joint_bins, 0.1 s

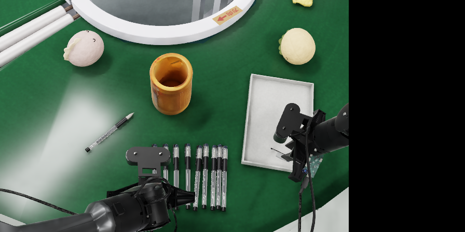R joints -9 103 -57 26 45 -88, 334 -275 40, 14 27 -95, -90 45 -1, 25. L joints -62 105 -62 26 45 -77, 236 24 47, 36 1 -93, 1 100 1, 11. Camera 7 -9 850, 45 -1 -89, 0 -100 2

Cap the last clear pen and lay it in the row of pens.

128 128 128 128 128 128 79 137 127 127 119 128 152 64
